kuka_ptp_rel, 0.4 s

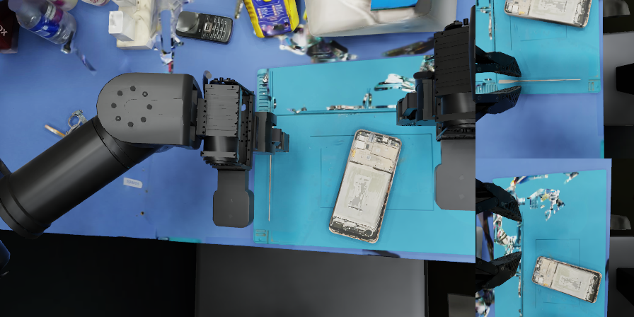R joints -15 -53 39 -100 65 -55 63, 281 -274 88, 0 -1 -100, 0 100 -1, 58. L joints -20 14 -59 -82 -77 -37 -78, 254 -12 23, 0 1 -100, 2 100 1, 18. Camera 156 -204 848, 9 28 -96, 2 -96 -28

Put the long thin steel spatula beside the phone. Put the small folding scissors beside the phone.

R: PTP_REL {A1 0.92, A2 4.47, A3 1.84, A4 -2.21, A5 -0.17, A6 3.59, A7 5.44}
R: GRIP(49.9)
L: PTP_REL {A1 9.38, A2 9.17, A3 8.47, A4 -15.63, A5 3.66, A6 16.10, A7 -6.20}
L: GRIP(50.0)
